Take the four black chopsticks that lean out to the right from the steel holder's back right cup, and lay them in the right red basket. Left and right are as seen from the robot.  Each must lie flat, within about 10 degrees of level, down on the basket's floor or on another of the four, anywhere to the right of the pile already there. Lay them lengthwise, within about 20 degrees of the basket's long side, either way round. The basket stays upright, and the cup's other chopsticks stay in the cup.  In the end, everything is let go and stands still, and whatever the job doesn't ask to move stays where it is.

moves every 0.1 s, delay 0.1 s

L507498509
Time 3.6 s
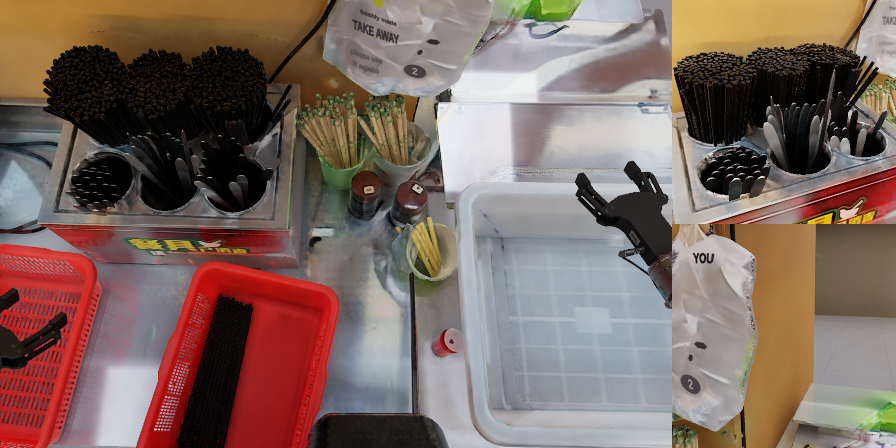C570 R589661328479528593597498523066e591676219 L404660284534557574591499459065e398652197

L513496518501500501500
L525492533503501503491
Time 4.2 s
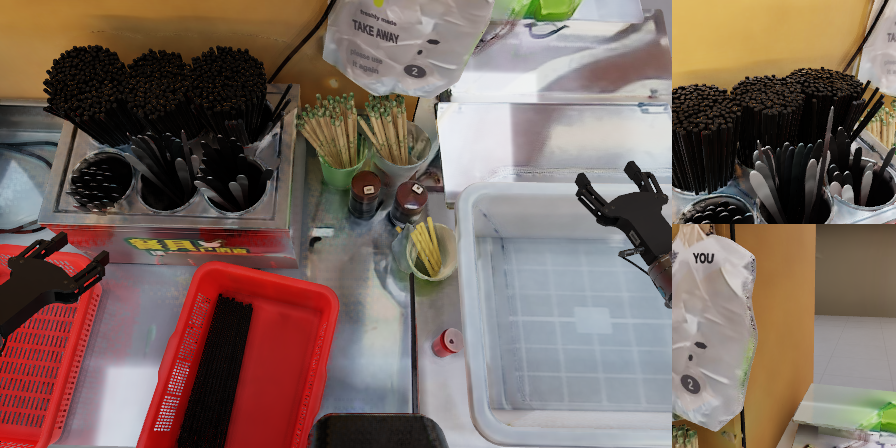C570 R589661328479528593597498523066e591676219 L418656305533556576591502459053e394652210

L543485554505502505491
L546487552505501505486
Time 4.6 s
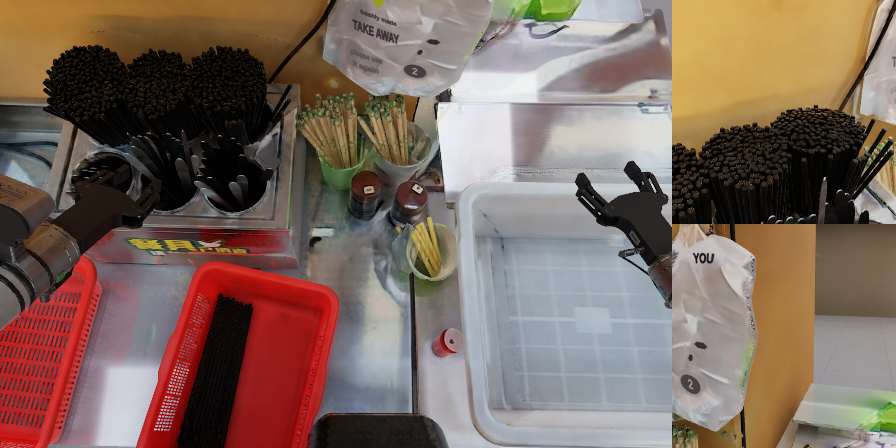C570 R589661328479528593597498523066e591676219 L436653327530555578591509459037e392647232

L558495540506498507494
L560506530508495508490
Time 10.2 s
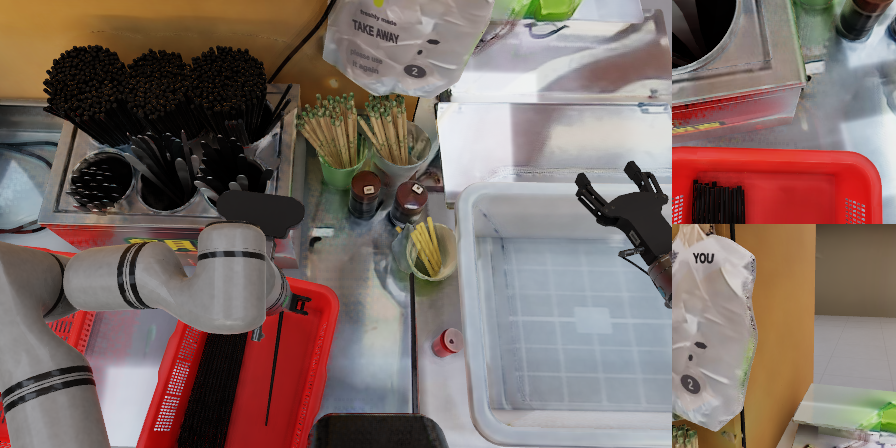C570 R589661328479528593597498523066e591676219 L476691288502599510597500477005e423620280

L492532475
L493538477
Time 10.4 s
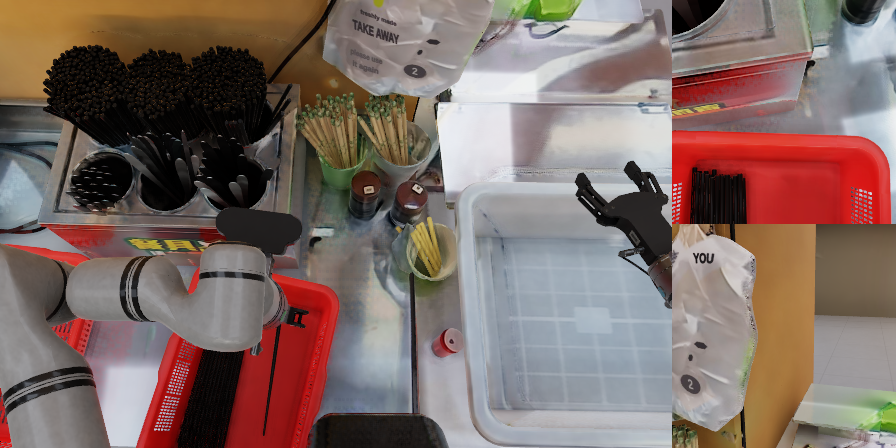C570 R589661328479528593597498523066e591676219 L475698283501600509597501477005e422624279

L495541482
L500541498501500499496
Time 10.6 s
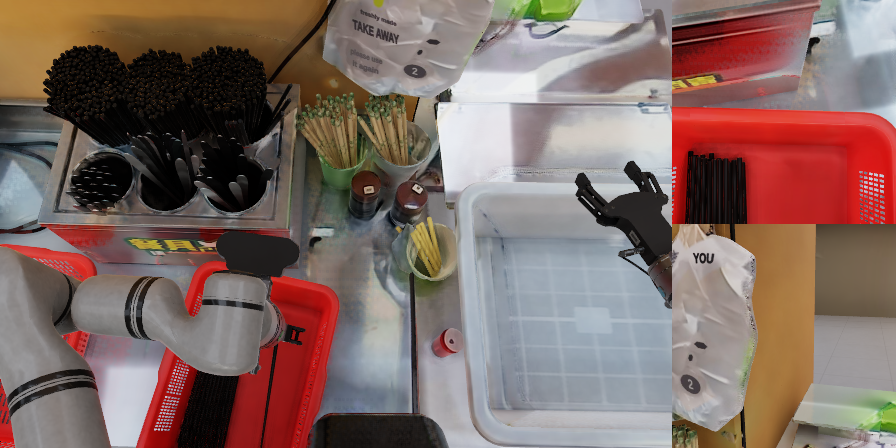C570 R589661328479528593597498523066e591676219 L474706279501600509597501477005e420630278

L505540513503500498495e497534489
L507541519504500498496e498534488
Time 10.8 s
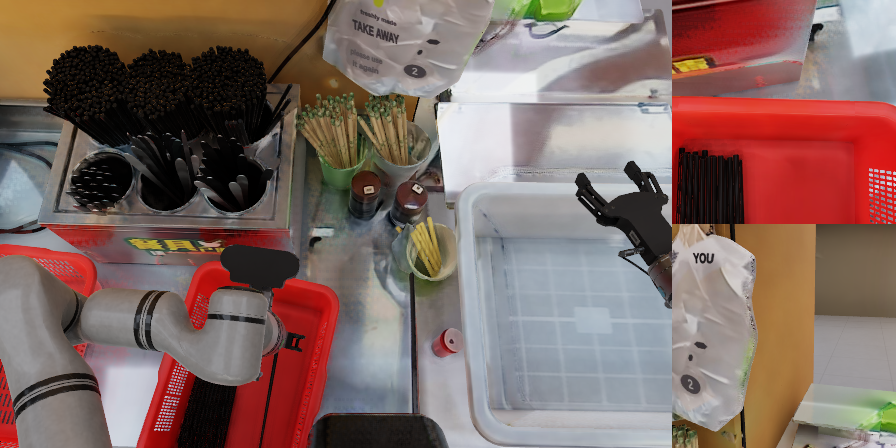C570 R589661328479528593597498523066e591676219 L474712281502599511597501477005e420634276

L506542516504500498496
L506540513504500498496
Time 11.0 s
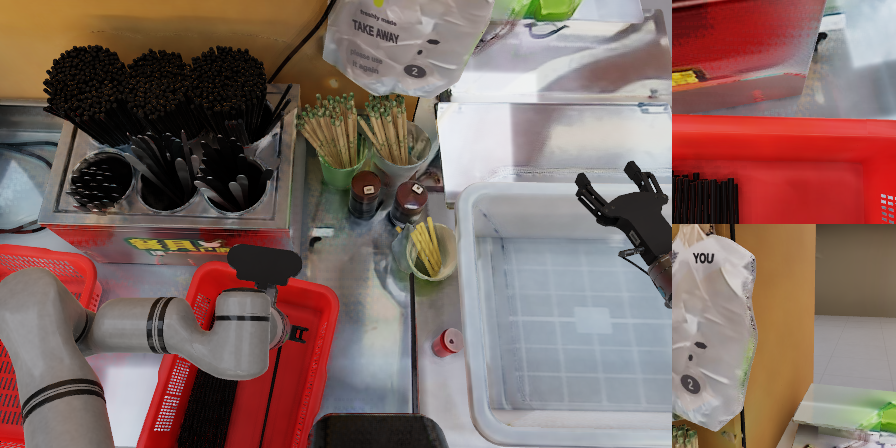C570 R589661328479528593597498523066e591676219 L475723286503599515597500476005e419642273

L504537511504500499496
L504532507503500499496
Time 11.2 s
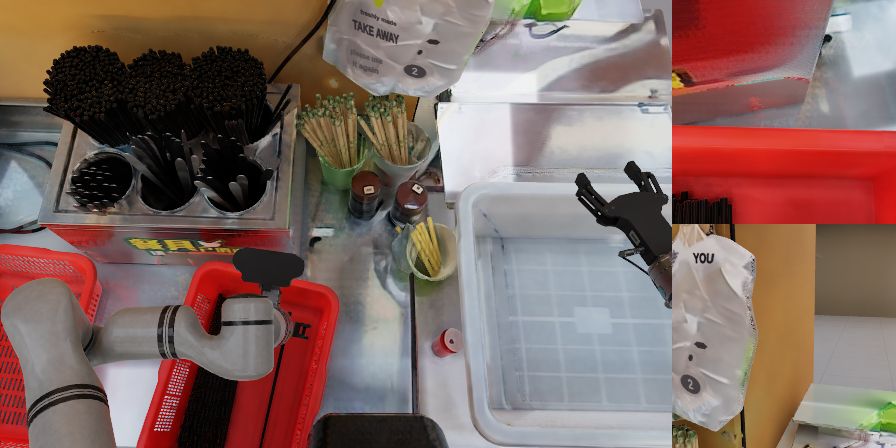C570 R589661328479528593597498523066e591676219 L476729288504598517597500477005e419646272

L503529504503500499496
L502524503503500499496e499520486
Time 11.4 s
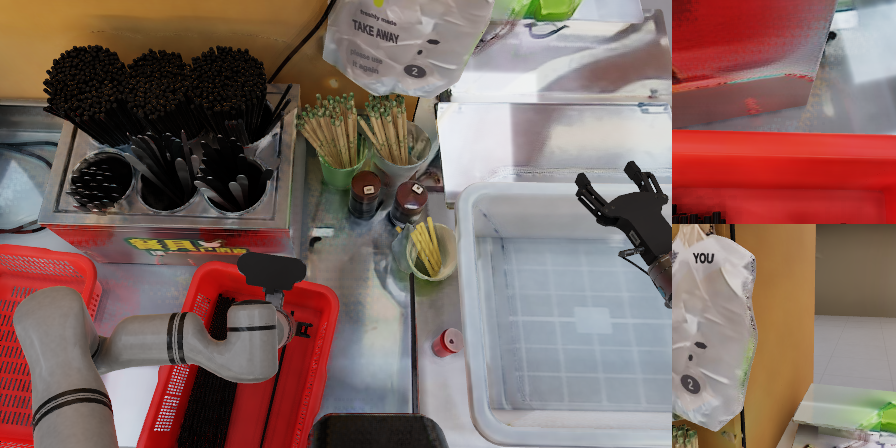C570 R589661328479528593597498523066e591676219 L476737290504598520597501477005e420651269

L502521502e499518487
L501512500
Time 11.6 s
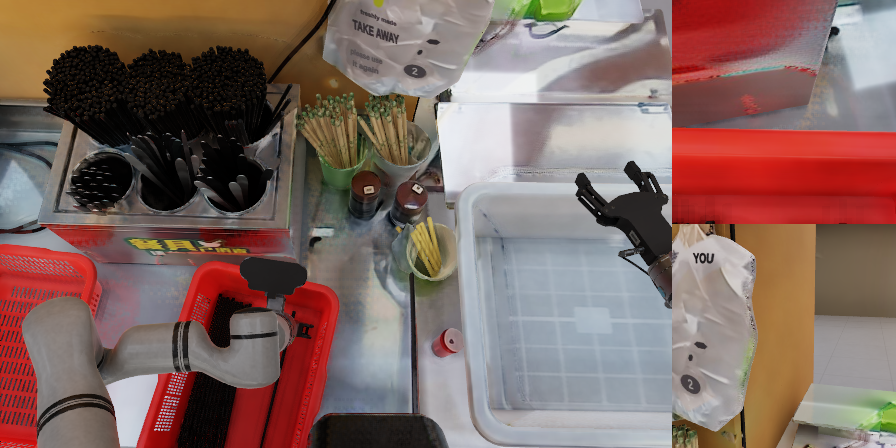C570 R589661328479528593597498523066e591676219 L476740290504598521597501476005e420653267

L501504499
hold
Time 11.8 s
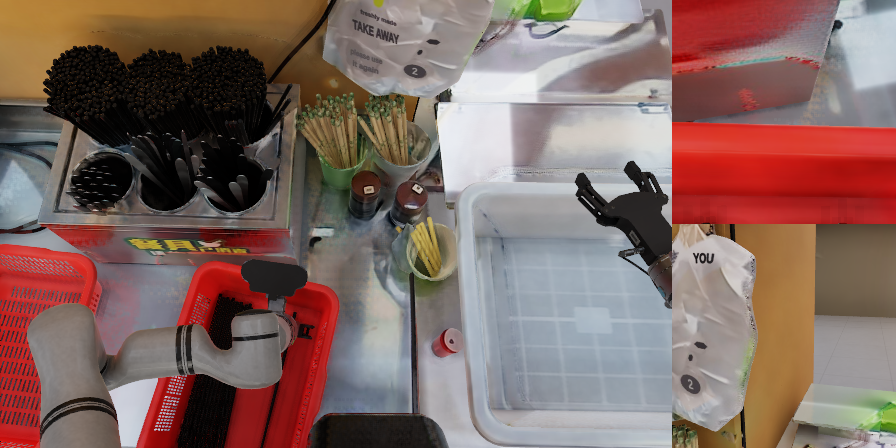C570 R589661328479528593597498523066e591676219 L477742290505598521597501477005e420655266

hold
hold
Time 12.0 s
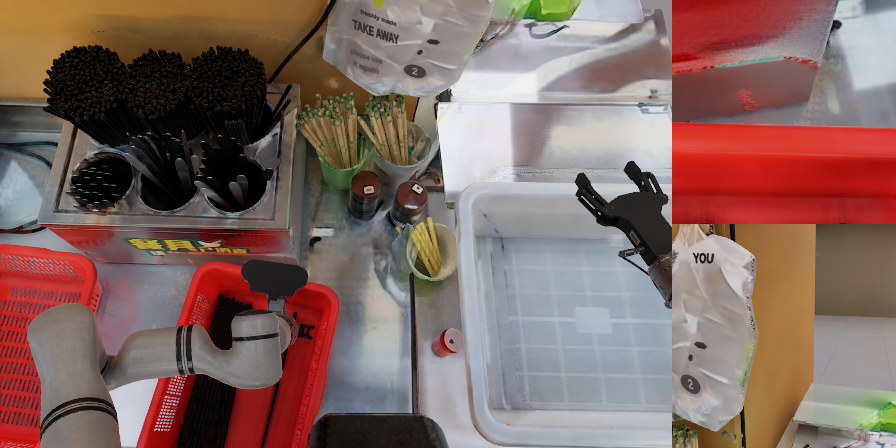C570 R589661328479528593597498523066e591676219 L477742290505598521597500477005e420655266

hold
L500489501500500499514
L500478502500500499513
L498458507502499500512
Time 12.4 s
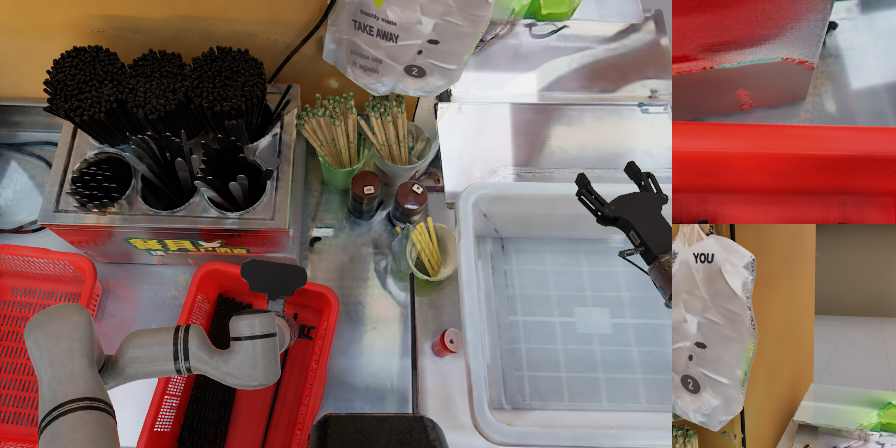C570 R589661328479528593597498523066e591676219 L477739290506598521597499477011e419654267

L498444509
L495437519506500500500
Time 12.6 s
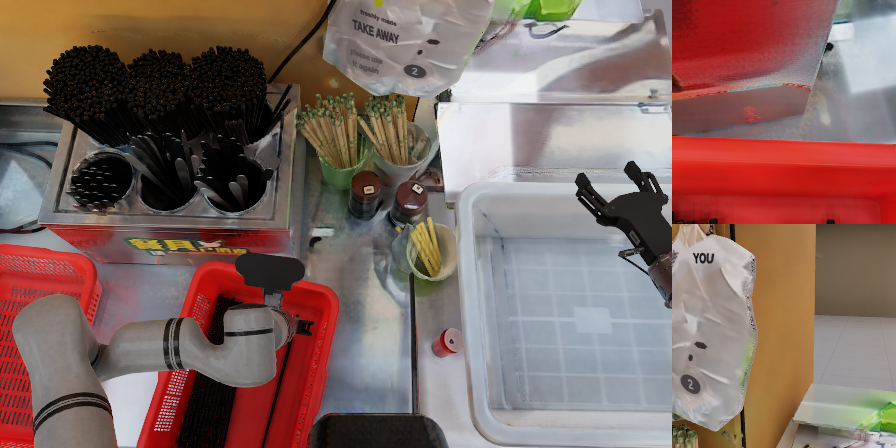C570 R589661328479528593597498523066e591676219 L477727291506597522597499478019e419648270

L491436526510500500500e495474510
L488437531513499500505e495476507
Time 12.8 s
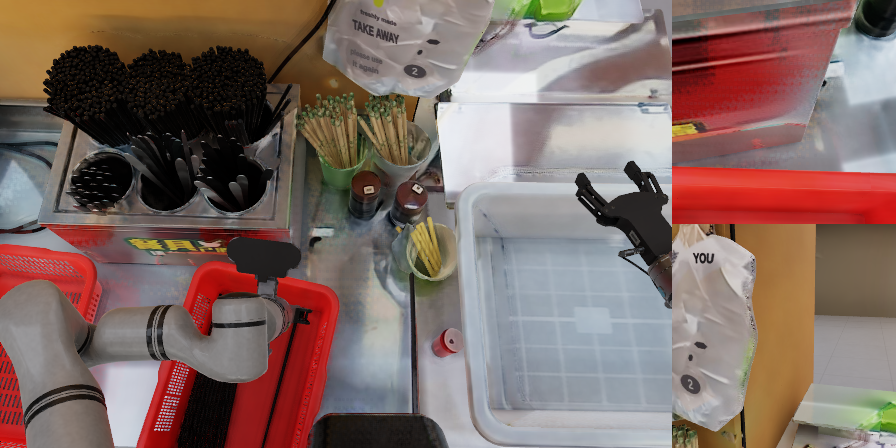C570 R589661328479528593597498523066e591676219 L476713297506596529597500478019e418642273

L488439532513499500505
L492440538516500502505
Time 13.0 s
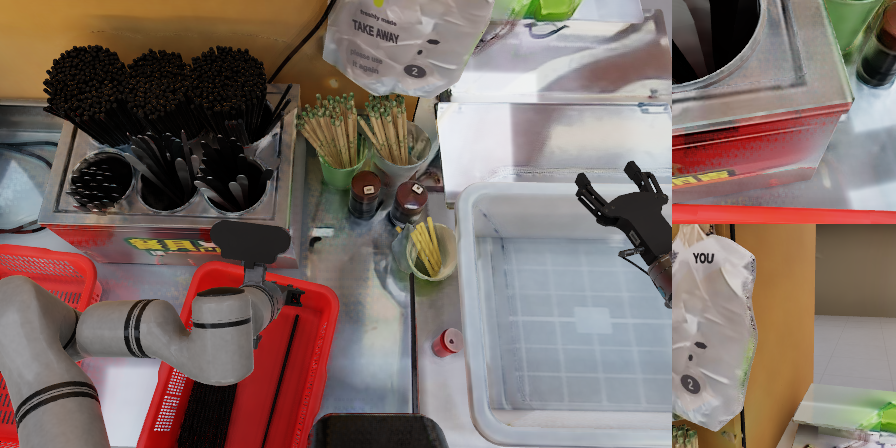C570 R589661328479528593597498523066e591676219 L473701303506593537598502479023e417636274

L496441542518501503500
L504447545520504506500
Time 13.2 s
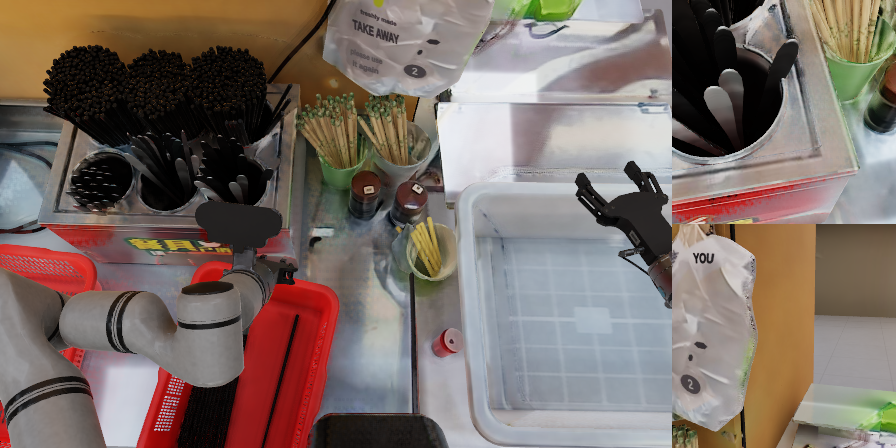C570 R589661328479528593597498523066e591676219 L472692309505589546598506479024e418631276

L508452548522505509500
L514458549523506509500
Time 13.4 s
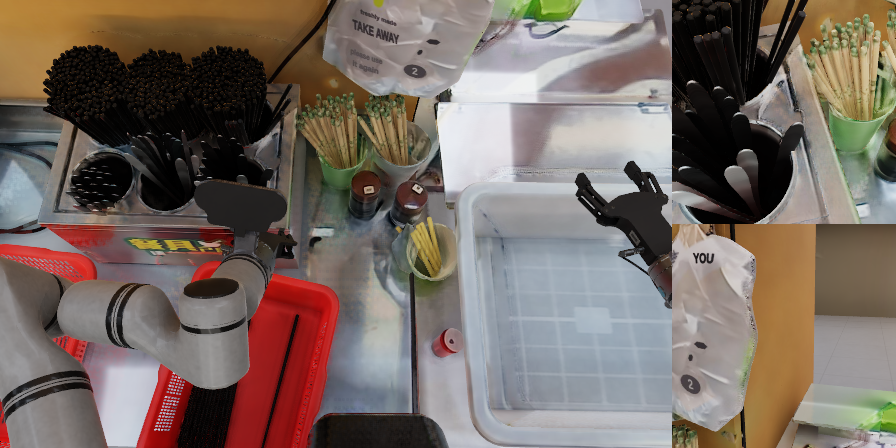C570 R589661328479528593597498523066e591676219 L472682319501581558596515477025e420626278

L515462548522505509500
L513474546522501507500
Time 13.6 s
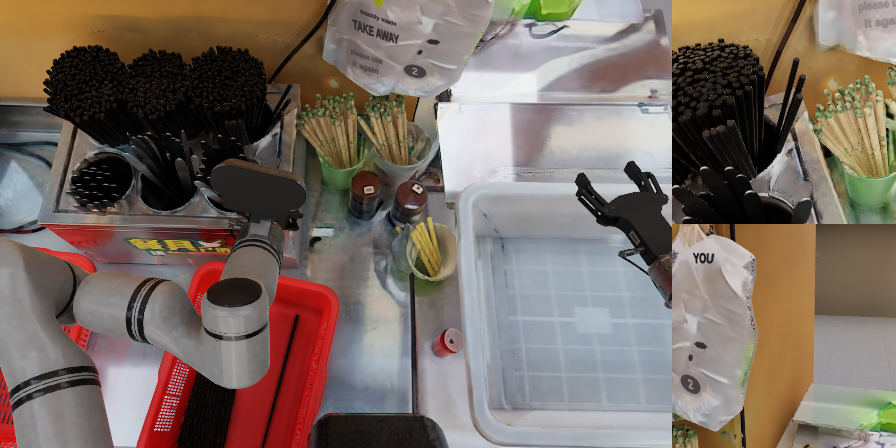C570 R589661328479528593597498523066e591676219 L475672332497568573593528478025e426622281

L511482545524498504500
L507496537521495500500
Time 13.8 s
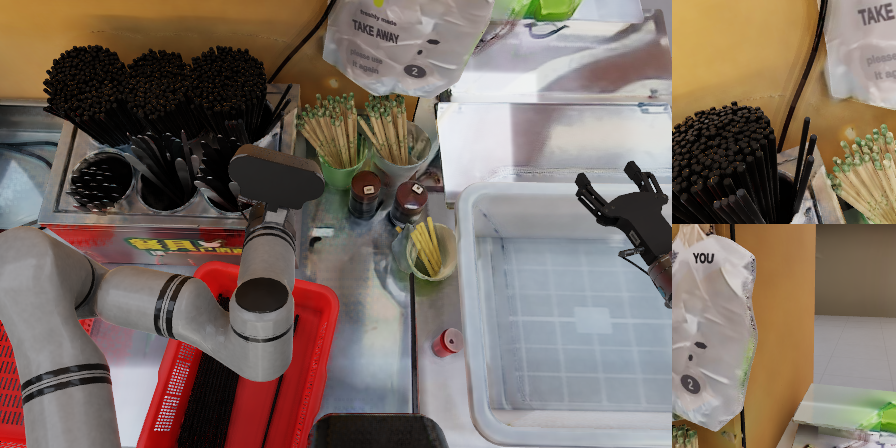C570 R589661328479528593597498523066e591676219 L476668342492554584592536485025e430623282

L504505531519493497500e517526500
L501509521513494497500
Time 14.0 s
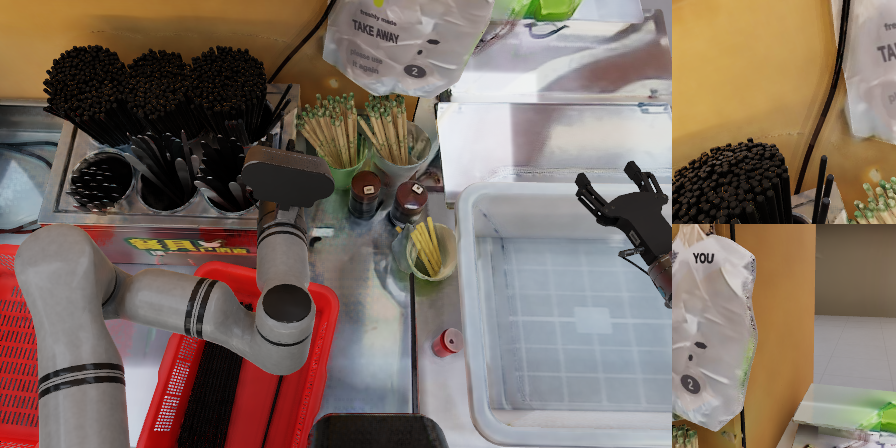C570 R589661328479528593597498523066e591676219 L476669349488542590593536496025e434628283

L502508513508496497500
L501503506504498498500
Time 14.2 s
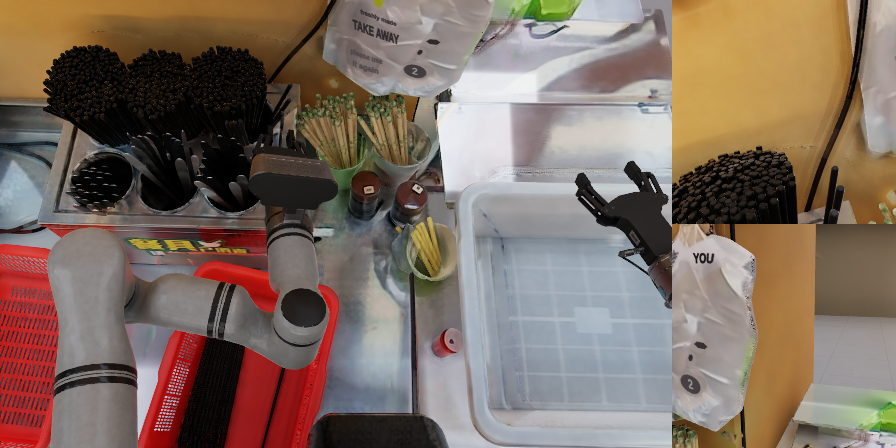C570 R589661328479528593597498523066e591676219 L476670352486536592594534501025e436631283

L501502501e503495501
Le502492502
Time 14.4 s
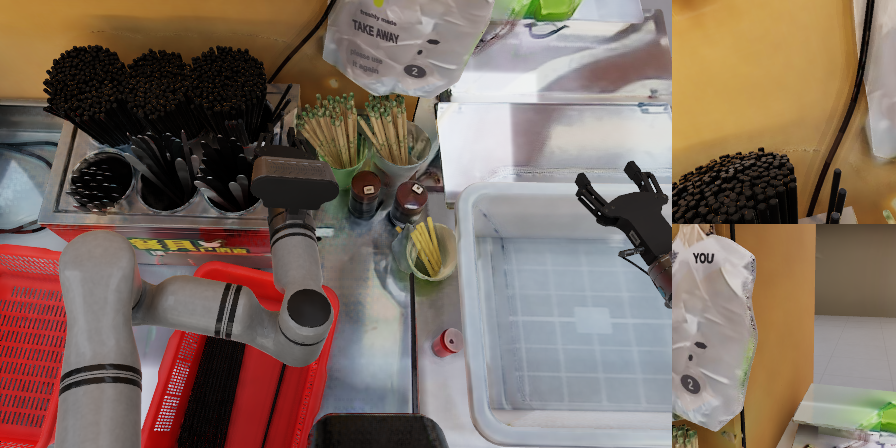C570 R589661328479528593597498523066e591676219 L476671352486536592594533502025e436631283

L500497501
hold
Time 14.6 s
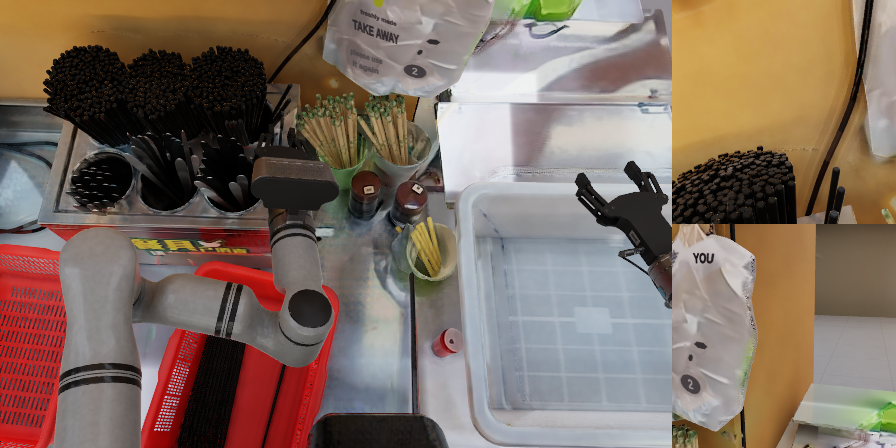C570 R589661328479528593597498523066e591676219 L476671352486536592594534502025e437630283

hold
hold
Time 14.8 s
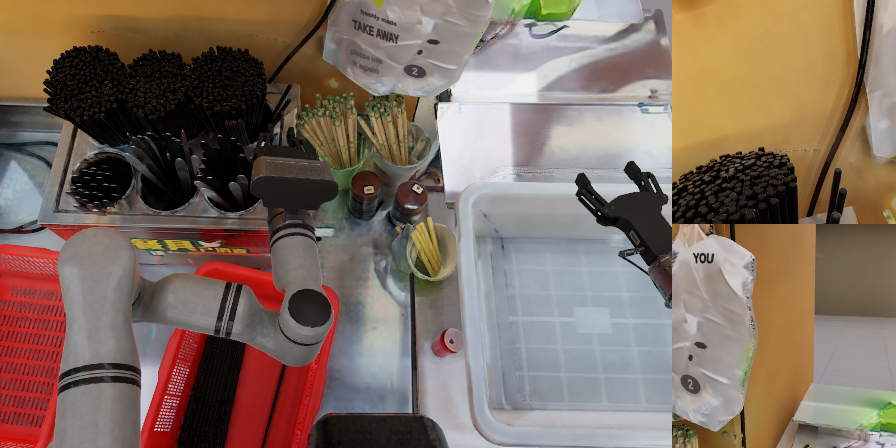C570 R589661328479528593597498523066e591676219 L476671352486535592594534502025e437630283

hold
L500501505
L500503511
L498505515
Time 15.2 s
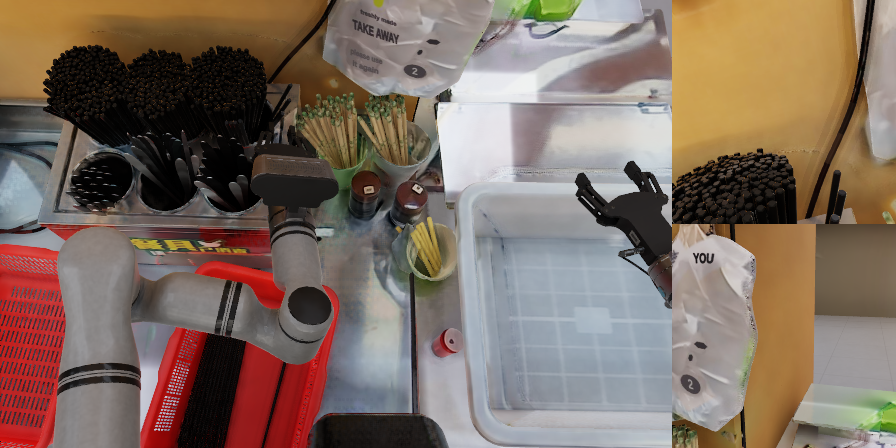C570 R589661328479528593597498523066e591676219 L476671354486535592594533501025e436630283

L497506516e501484503
L497505513e503480503
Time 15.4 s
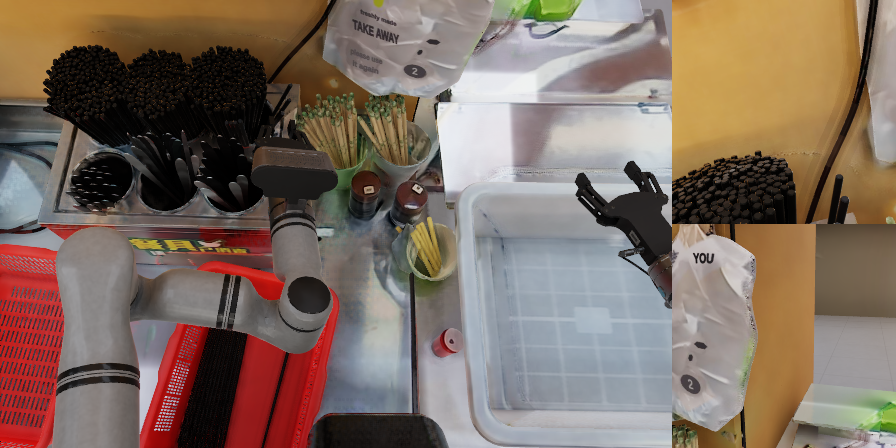C570 R589661328479528593597498523066e591676219 L476673357486536592594533502025e436629283

L500499511
L500500506500501501475
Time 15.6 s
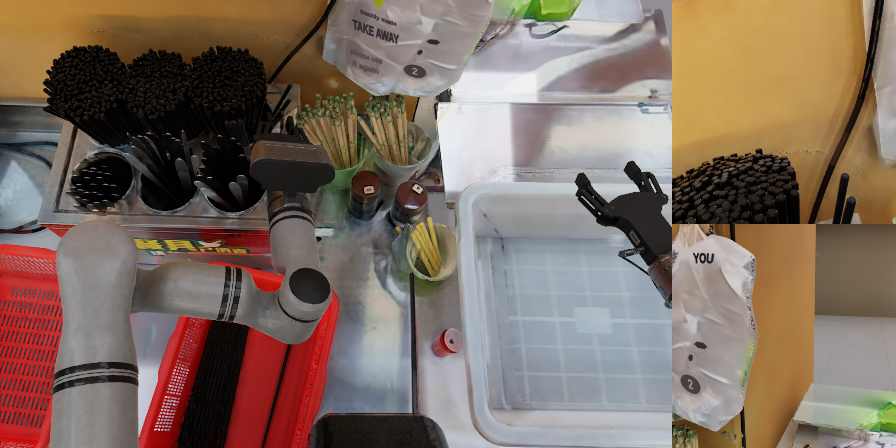C570 R589661328479528593597498523066e591676219 L475673359486536592594534502025e437626284

L499501502500500501475
L499500501500500500487e504490501
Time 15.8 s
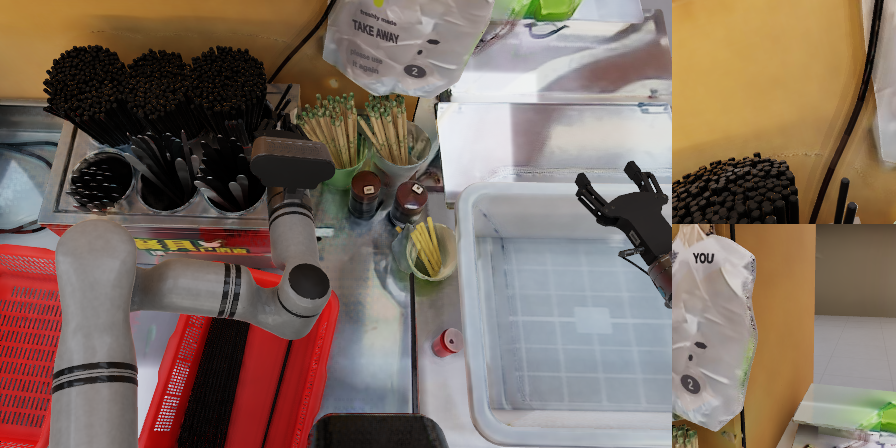C570 R589661328479528593597498523066e591676219 L475673360486535592594534501005e437624284

Le505489501
L504491498
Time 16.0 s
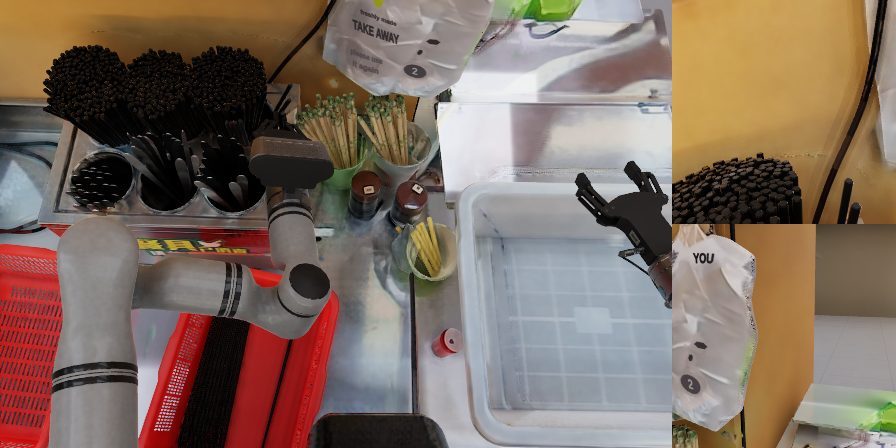C570 R589661328479528593597498523066e591676219 L475673360486535593594534501005e438623284

L507481496
L512462494499500498496
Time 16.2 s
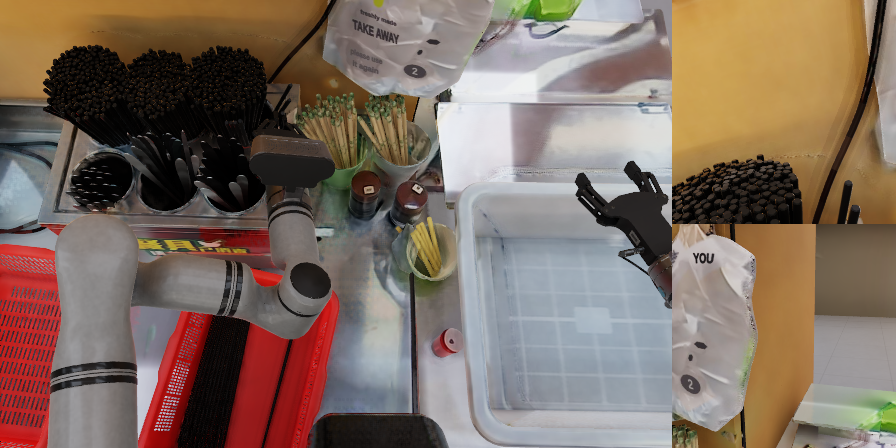C570 R589661328479528593597498523066e591676219 L476670359486536592594534501005e438620284

L512449493
L510438496499500495496
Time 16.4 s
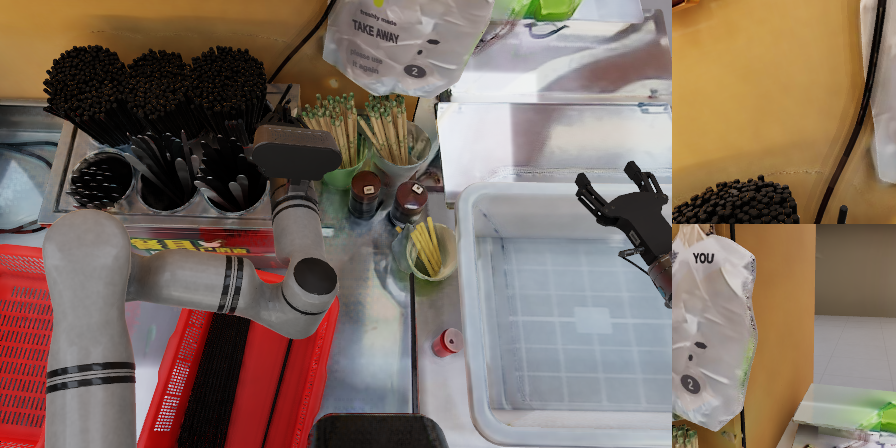C570 R589661328479528593597498523066e591676219 L478663358486537592594533501005e439616284

L506434497497500494496
L503431498496500493496
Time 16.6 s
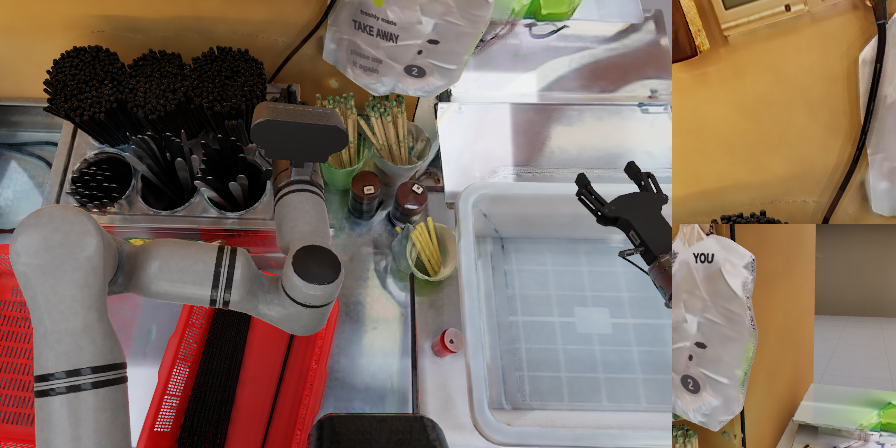C570 R589661328479528593597498523066e591676219 L480651357488540591595530500005e438608283

L503431498496500492496e491471490
L501442497490500492496e493475490
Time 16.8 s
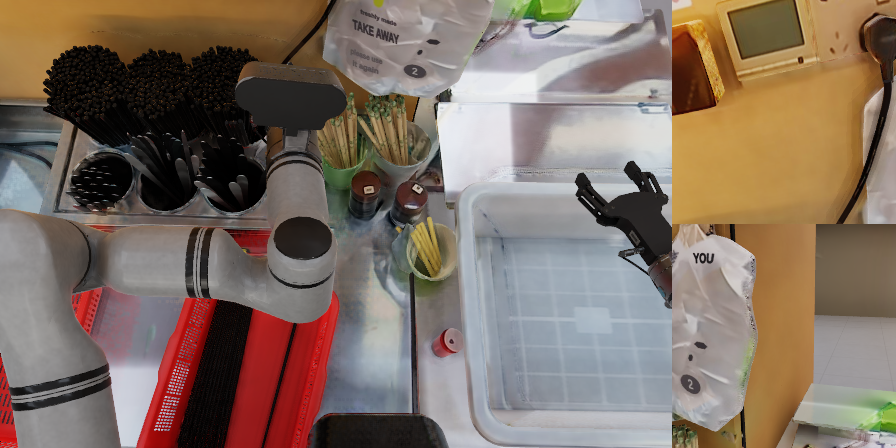C570 R589661328479528593597498523066e591676219 L481637357491543590597525498005e436600281

L500457494484501491496
L502471490481502491496
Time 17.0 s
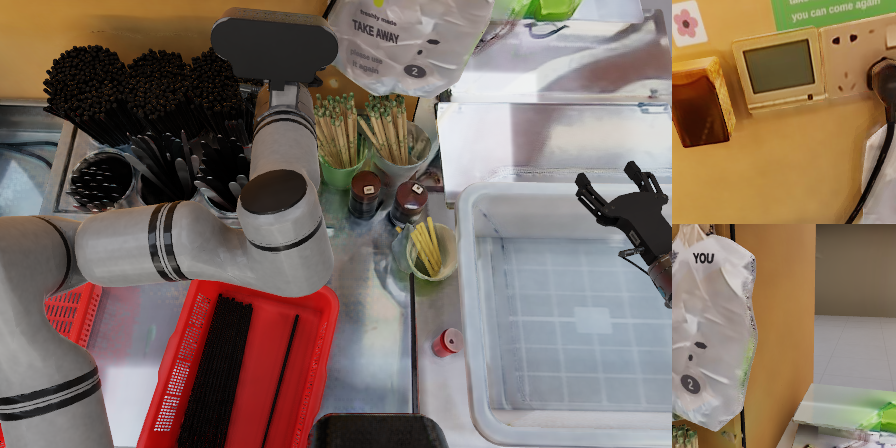C570 R589661328479528593597498523066e591676219 L481624355495555584598517495005e435593278

L502481488479503492496
L499501478478503495496
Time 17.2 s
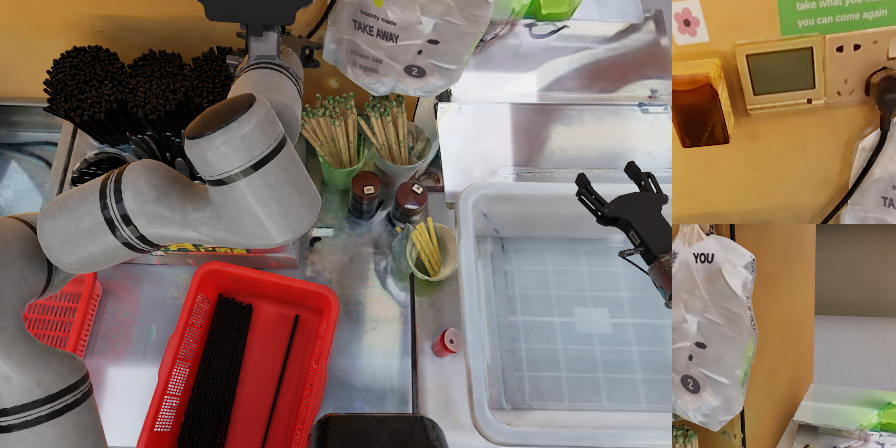C570 R589661328479528593597498523066e591676219 L481621353500567574599511490005e436589277

L498514469478503497496
L495532461479504499496
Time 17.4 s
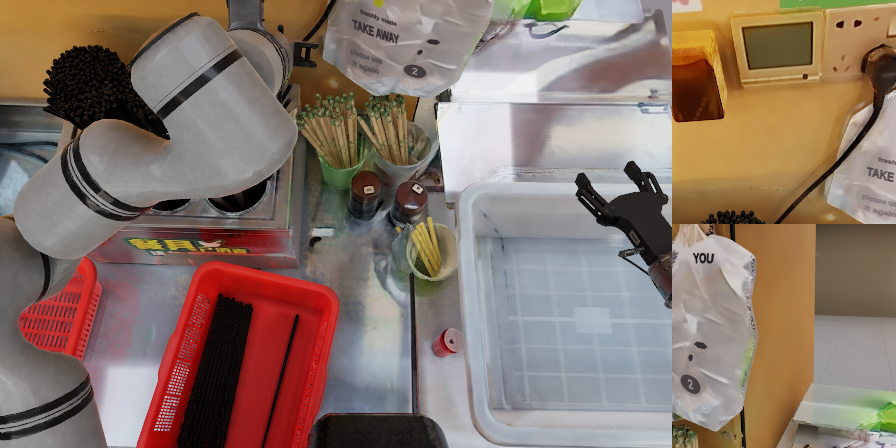C570 R589661328479528593597498523066e591676219 L481622349503575566599507488005e437588276

L494543456481504500496
L489551456483502502496
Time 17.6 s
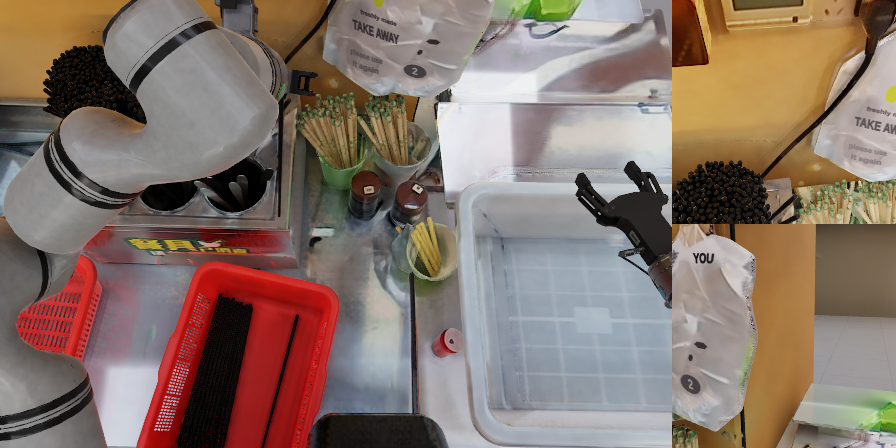C570 R589661328479528593597498523066e591676219 L481632338506586551598504483005e435589276

L490552458486501502496
L491553459488502502496
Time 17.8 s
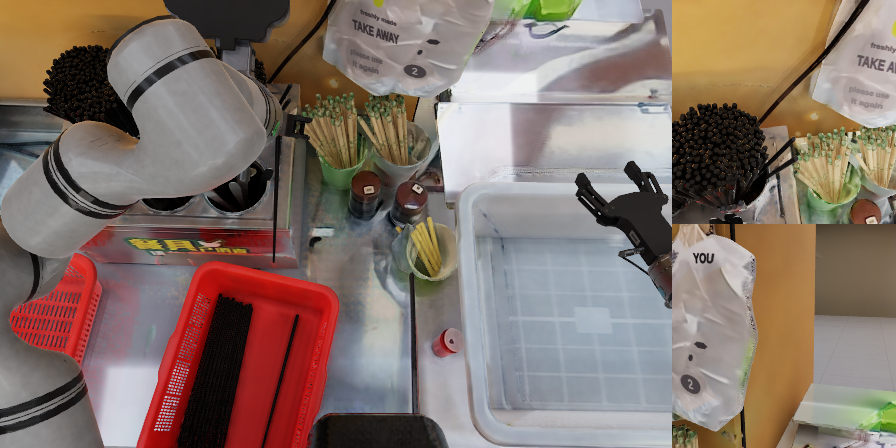C570 R589661328479528593597498523066e591676219 L479642329505590543598503482005e431593277

L490554459489502502496
L490554459489501502496
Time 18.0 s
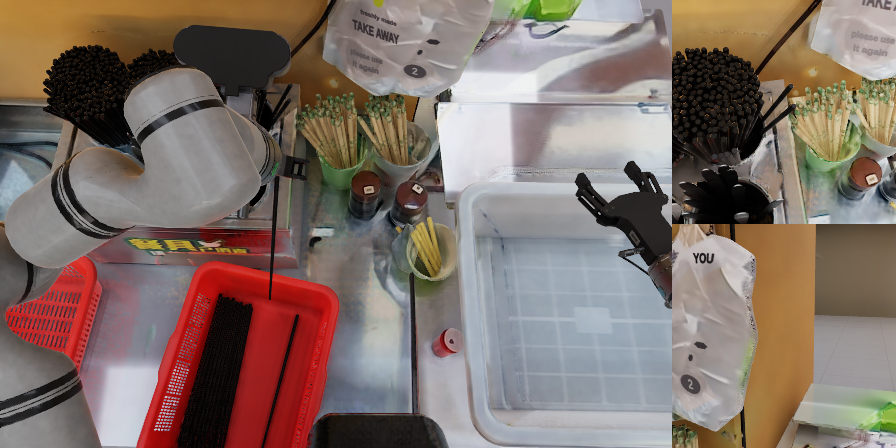C570 R589661328479528593597498523066e591676219 L478650323505593537598503481005e429597278

L491554459489501501496
L492553459489502501496
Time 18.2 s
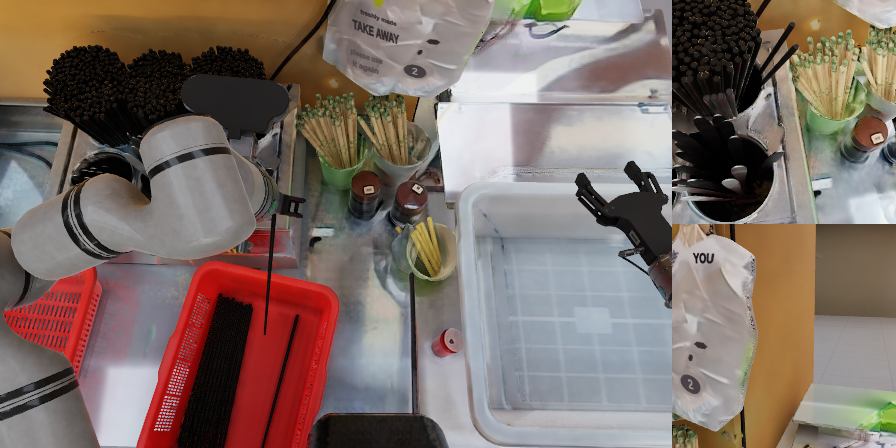C570 R589661328479528593597498523066e591676219 L476664312504596529598502480005e424603278

L491553459489502502496
L493550462490501502496
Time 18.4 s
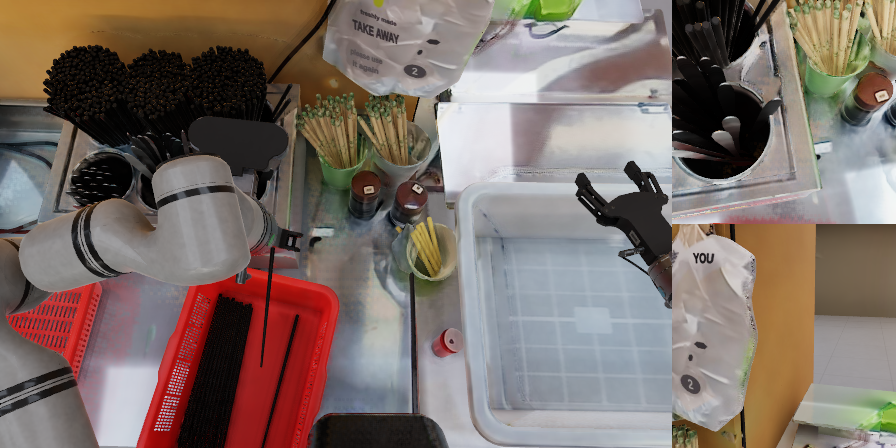C570 R589661328479528593597498523066e591676219 L475675304503598521598501478005e422609279

L494546464490501501496
L496533474493501501496e496528500
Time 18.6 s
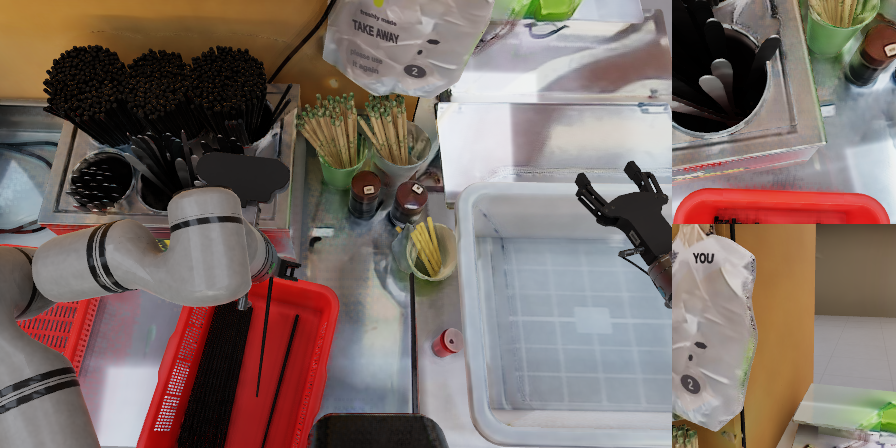C570 R589661328479528593597498523066e591676219 L474682298503599516597501478005e421613279

L496523482495501501496e498522500
L499512491
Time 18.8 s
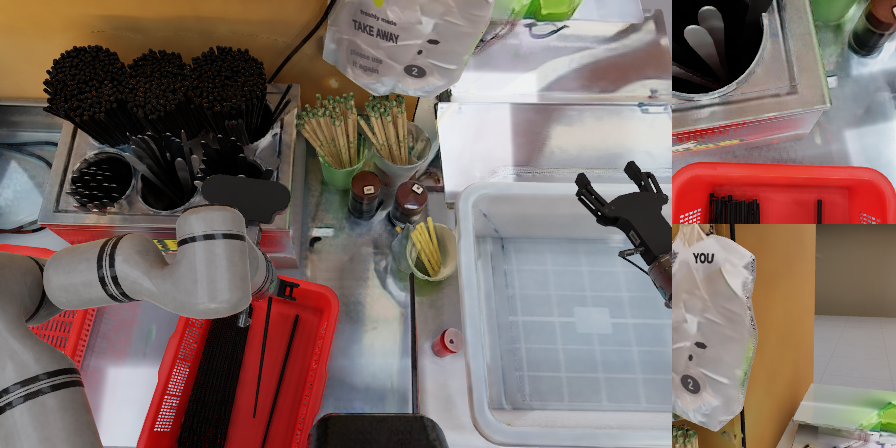C570 R589661328479528593597498523066e591676219 L473689292502599511597500477005e420619279

L500504497
hold
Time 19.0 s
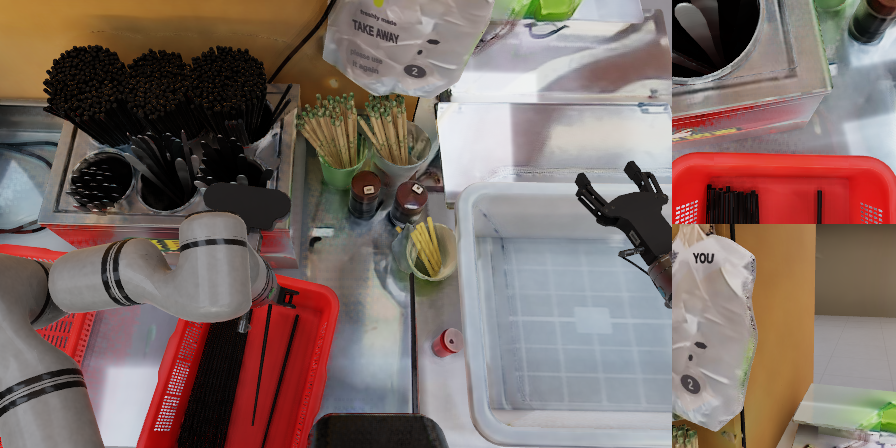C570 R589661328479528593597498523066e591676219 L473690292502599510597500477005e420620279

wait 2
L499507495
L497514491
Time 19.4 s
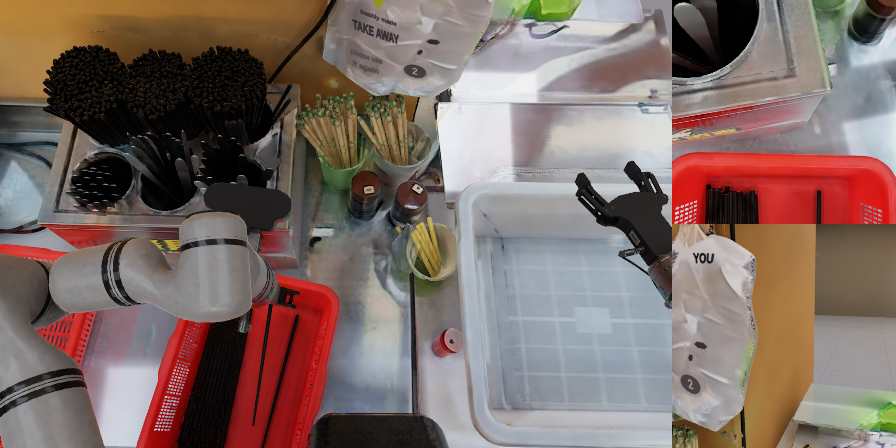C570 R589661328479528593597498523066e591676219 L473690291502599510597500477005e420620279

L495525483498499500496
L494531479
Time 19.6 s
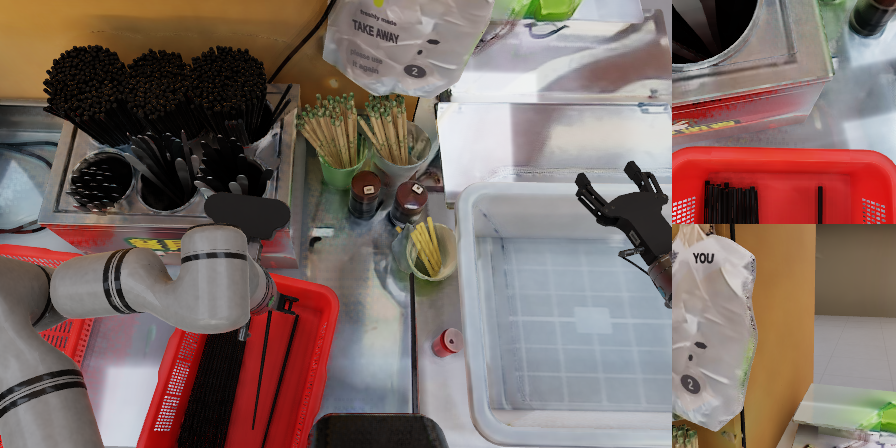C570 R589661328479528593597498523066e591676219 L472695288502599510597500477005e418624278

L494537478
L495540481
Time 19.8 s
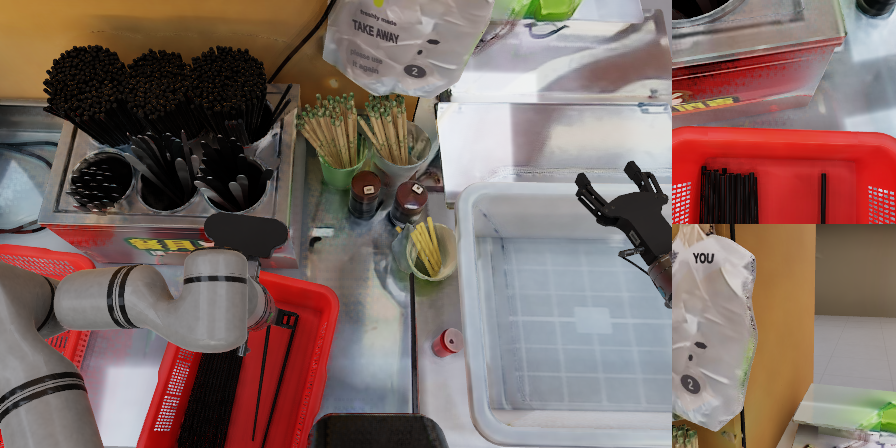C570 R589661328479528593597498523066e591676219 L471703284502600510597500477005e417629276

L500541495500500499496
L504540508502500499496
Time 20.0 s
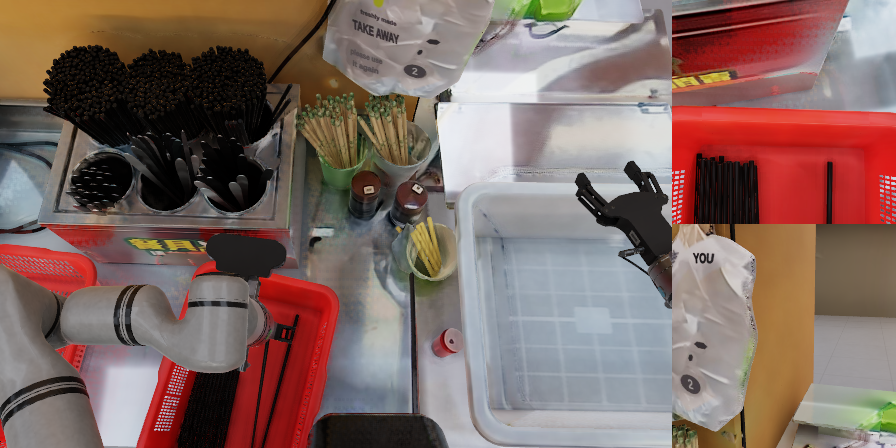C570 R589661328479528593597498523066e591676219 L470709282502600510597500477005e416633275

L505540515504499498496e499533487
L506540515505500498496e499533485
